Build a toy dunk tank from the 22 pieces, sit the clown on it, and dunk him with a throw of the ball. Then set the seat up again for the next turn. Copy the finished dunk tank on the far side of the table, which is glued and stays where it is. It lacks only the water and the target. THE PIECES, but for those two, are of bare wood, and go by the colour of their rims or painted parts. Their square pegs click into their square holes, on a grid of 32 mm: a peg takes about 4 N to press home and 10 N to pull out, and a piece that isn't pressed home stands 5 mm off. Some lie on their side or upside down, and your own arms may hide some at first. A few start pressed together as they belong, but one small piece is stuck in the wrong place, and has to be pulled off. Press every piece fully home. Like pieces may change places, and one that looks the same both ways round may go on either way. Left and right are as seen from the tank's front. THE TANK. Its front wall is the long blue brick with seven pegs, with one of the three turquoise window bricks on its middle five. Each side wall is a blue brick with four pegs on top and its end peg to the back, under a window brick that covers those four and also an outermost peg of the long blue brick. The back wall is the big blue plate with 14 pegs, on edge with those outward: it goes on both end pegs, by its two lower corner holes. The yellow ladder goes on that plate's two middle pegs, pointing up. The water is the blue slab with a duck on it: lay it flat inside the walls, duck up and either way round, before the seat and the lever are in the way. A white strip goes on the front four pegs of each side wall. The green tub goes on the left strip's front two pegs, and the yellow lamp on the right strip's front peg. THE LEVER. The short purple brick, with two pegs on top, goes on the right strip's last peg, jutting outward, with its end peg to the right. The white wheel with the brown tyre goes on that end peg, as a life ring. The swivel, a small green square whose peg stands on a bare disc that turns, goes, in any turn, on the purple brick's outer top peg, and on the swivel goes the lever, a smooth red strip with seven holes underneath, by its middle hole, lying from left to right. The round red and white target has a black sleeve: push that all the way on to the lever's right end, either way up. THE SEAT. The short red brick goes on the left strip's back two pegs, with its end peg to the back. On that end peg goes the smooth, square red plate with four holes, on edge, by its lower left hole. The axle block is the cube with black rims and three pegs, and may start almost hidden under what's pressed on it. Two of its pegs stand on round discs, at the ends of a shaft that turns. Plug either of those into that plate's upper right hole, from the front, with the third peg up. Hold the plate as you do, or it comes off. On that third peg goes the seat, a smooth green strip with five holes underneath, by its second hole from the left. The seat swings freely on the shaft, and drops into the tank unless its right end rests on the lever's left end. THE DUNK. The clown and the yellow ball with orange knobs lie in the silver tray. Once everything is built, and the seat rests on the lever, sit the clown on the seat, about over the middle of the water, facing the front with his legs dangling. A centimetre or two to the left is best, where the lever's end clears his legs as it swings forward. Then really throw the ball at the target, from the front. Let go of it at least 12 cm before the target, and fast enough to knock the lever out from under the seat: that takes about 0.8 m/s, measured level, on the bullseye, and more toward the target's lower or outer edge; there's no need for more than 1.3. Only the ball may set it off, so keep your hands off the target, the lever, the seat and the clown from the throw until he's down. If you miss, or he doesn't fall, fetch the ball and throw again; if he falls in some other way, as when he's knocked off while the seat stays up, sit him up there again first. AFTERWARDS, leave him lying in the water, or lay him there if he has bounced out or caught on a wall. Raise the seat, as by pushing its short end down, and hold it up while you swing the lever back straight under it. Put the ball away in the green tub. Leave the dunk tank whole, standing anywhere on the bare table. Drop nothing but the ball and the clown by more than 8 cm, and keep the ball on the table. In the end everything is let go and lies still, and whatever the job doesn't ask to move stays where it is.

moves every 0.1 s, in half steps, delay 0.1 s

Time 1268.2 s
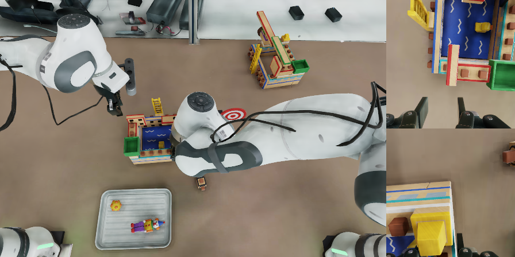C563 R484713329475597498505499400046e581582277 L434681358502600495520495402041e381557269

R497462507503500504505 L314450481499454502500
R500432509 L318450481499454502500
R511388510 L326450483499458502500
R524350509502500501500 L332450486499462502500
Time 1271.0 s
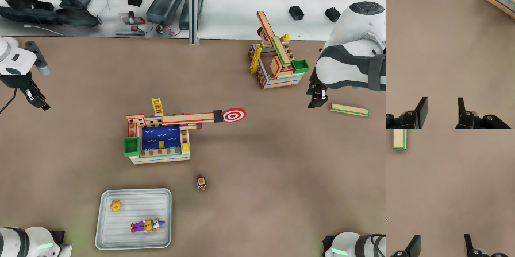C563 R611678367508599494485496401057e627556265 L379668355505600496559494419041e365553247

R658472554502498487500 L498500504
R660476559502498486500 L498500504
R662482565501498485500 L498500504
R661486566501498485500 L498500504
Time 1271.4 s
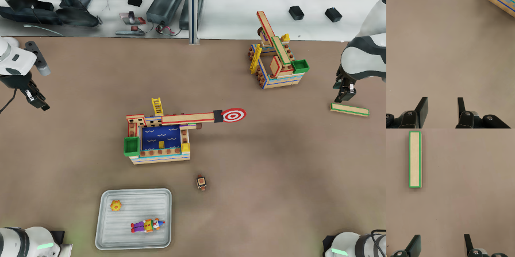C563 R635676372513599495482497402057e630557268 L379668355504600496558494419041e365553247

R660502568501498485500 L498500504
R659518570502498483500 L500498504
R635556565502498483500 L500500504
R614590559502498486500 L500500504
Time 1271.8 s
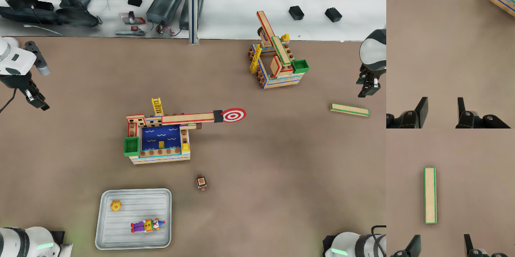C563 R659679379519598494479498402057e630560276 L379668355504600496558494419041e365553247

R582608551502496487500
R559612544502496492500
R537594538502496496500
R524574534
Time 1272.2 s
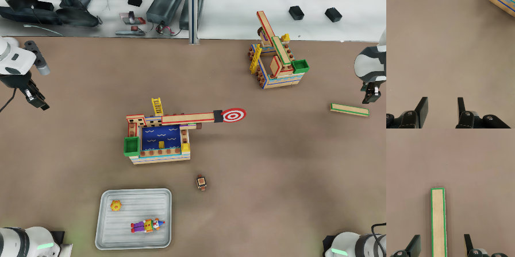C563 R672696382526596493478498402057e628567288 L379668355504600496559494419041e365553247

R514544531505496503500
R508524530505496504500
R500504527506496505500
R496492527506496505500
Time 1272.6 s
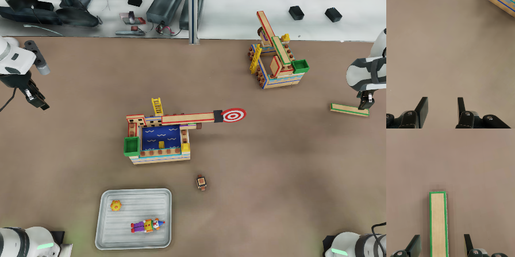C563 R676707382528596492478498402057e627573296 L379667355504600496559494419041e365553247

R494486526506496505500
R494486526506496505500
R495486524506496505500
R495486524505496504500
R493486523505496504500
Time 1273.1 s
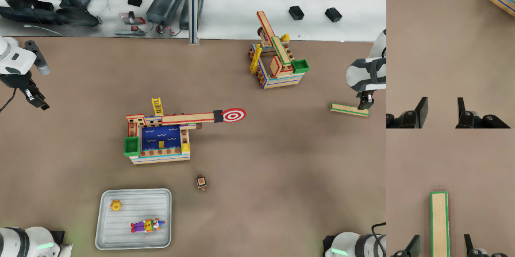C563 R676707383528596492478499402057e627573296 L379668355504600496559494419040e365553247

R493486523504496506500
R493486523504496506500
R494486522504496506500
R496486522505496504500
R494486522505496504500
R494486522505496504500
R494486522505496504500
R494486522505496504500
R494486522505496504500
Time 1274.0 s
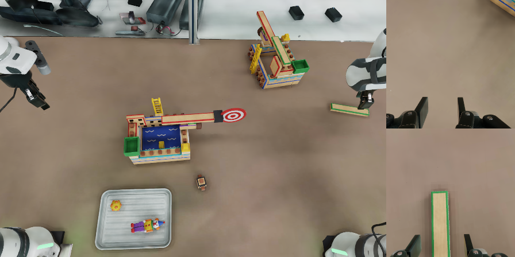C563 R676707383528596493478499402057e627573296 L379668356504600495559494419040e365553248

R496488518504496506500
R498492513
R500494504
hold
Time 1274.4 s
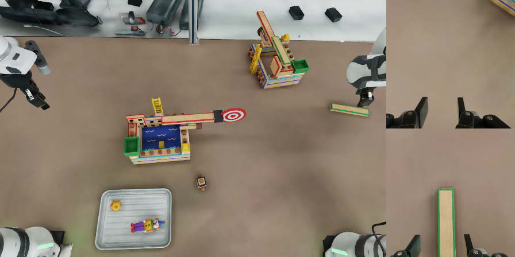C563 R675706386526596494480500402057e628573296 L379668356504600495559494419040e365553248

R498498499
R496498500
R496496500
R498496499
R498496499
R498496499
R498496499
R498496499
R498496499
R506524496
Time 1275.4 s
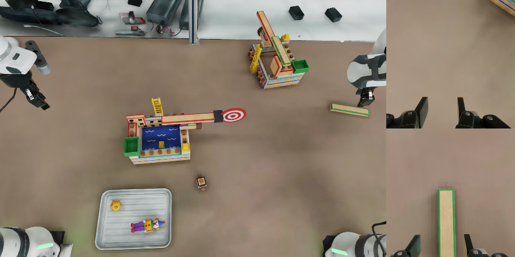C563 R675706386526597495480500402057e628573296 L379668356504600495559494419040e365553248

R512548494
R514552494
R517562493
R516562494
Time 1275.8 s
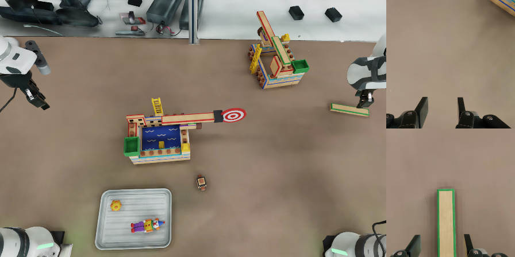C563 R676708386524597495480500402057e629574297 L379668356504600495559494419040e365553248

R513556495
R511550496
R510540498
R509532500
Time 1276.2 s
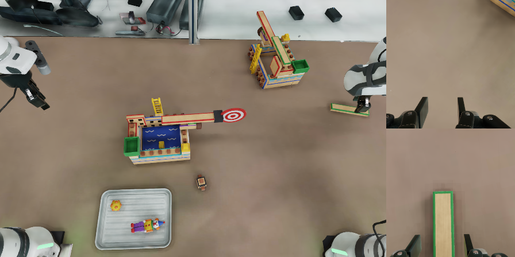C563 R678716385525597495480500402057e630578301 L379668356504600495559494419040e365553248

R508528502
R508528502
R508528502
R508530502
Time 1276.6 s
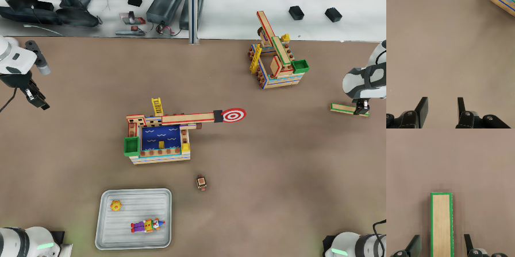C563 R679719384524597495480500402057e630579303 L379668356504600495559494419040e365553248

R507524503
R505518504
R505514504
R504510506
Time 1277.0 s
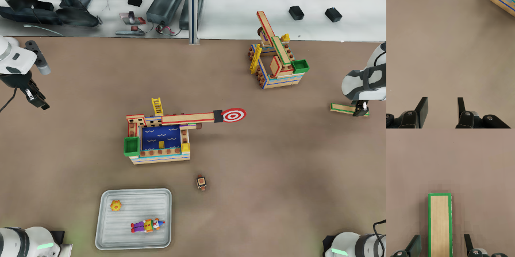C563 R680721384524597495480500402057e630580304 L379668356504600495559494419040e365553248

R505510504
R505510504
R503510504
R503510504
R503512504
R503510504
R503510504
R505510504
R505510504
R503510504
R505514504
R506518505500500496500
R506518505
R506516505
R505514504
R505512504
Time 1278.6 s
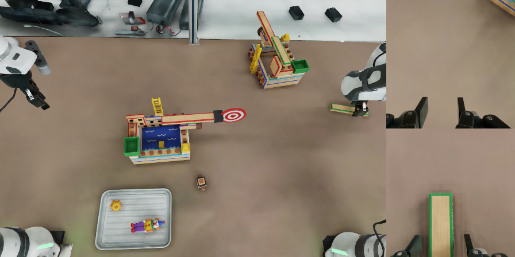C563 R680722384525597495480500402057e630581304 L379668356504600495559494419040e365553248

R503508504
R503506504
R503504504
R504504502
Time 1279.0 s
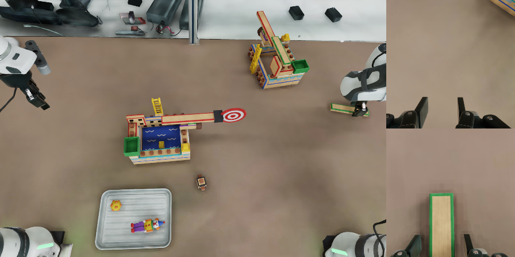C563 R680723384525597495481500402057e630582305 L379668356504600496559494419040e365553248

R502506501
R502506501
R502506501
R502506501
R502506501
R502504501
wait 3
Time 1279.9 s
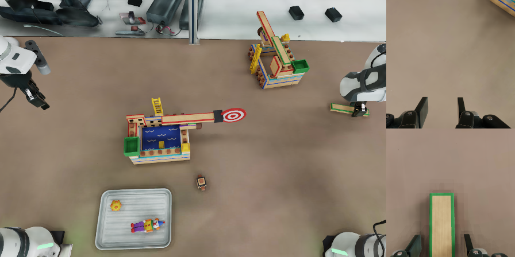C563 R680724385525597495481500402057e630582305 L379668356504600496559494419040e365553248

hold
hold
hold
hold
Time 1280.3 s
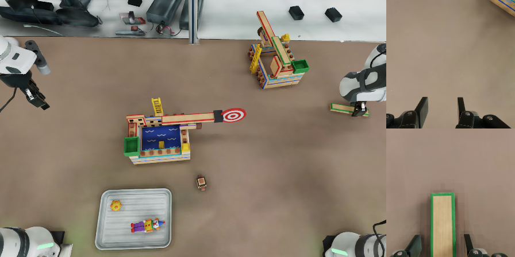C563 R680724385526596495480500402057e629582305 L379668356504600496558494419040e365553248

hold
hold
hold
R501500498500500500460
R501500498500500500460
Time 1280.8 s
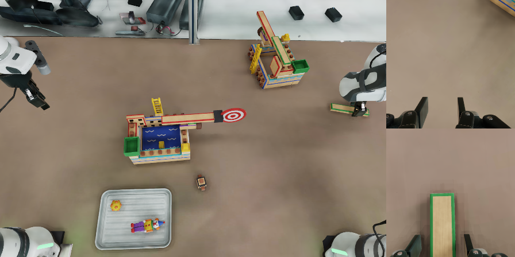C563 R680724385526596495480500402056e629582305 L379668356504600496558494419040e365553248

R501500498500500500460
R500500500500500500461
R500500500500500500469
R500500500500500500469
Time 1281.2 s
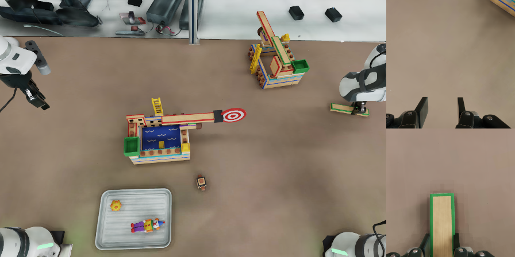C563 R680724385526596495480500402031e629582305 L379668356504600495558494419040e365553248

R500500500500500500469
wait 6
R500476500
R500452500
R470430483496490503490
R439414466493480505490
R392422439489462510490
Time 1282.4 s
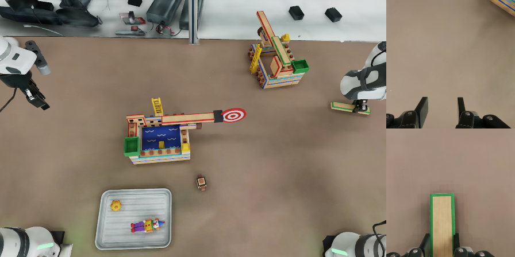C563 R681722386527596496480501402031e629582305 L379668356504600496558494419040e365553248

R361436415484446515490
R345454399481432517490
R341464392480424519490
R351466395480418519490
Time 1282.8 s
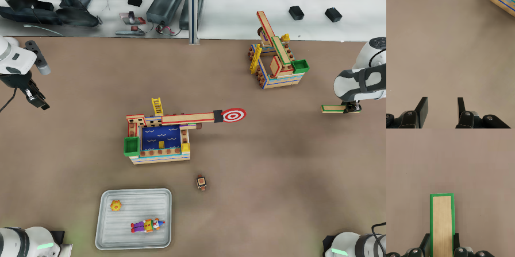C563 R664714381524597495501495400031e626573296 L379668356504600496558494419040e365553248

R362466400482416518490
R372466407485414517490
R378466412487414518490
R384468418487414518490
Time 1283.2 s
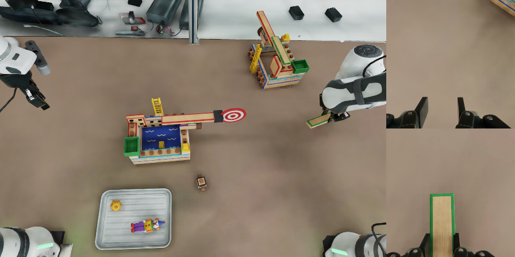C563 R641713369517598494541488410031e625566287 L379668356504600496558494419040e365553248

R387468421490414517490
R390470425491414518490
R390470425492416521490
R389470427494416522490
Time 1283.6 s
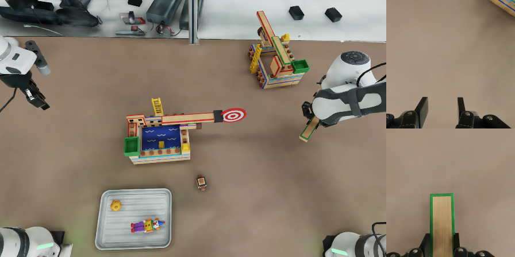C563 R621711359512599494580487441031e624562279 L379668356504600496558494419040e365553248

R390470429494418522490
R392472430496418522490
R392472430499416521490
R393472431500416522490
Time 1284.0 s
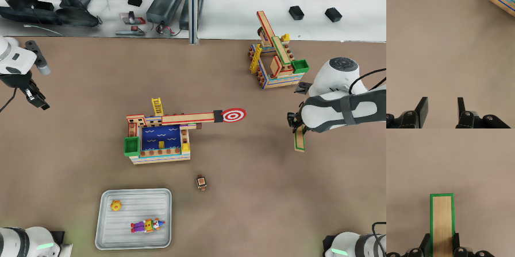C563 R605710350505600493598494480031e623560274 L379668356504600496558494419040e365553248

R395472432501416521490
R395472432503418521490
R396472434505418522490
R396472434506418520490
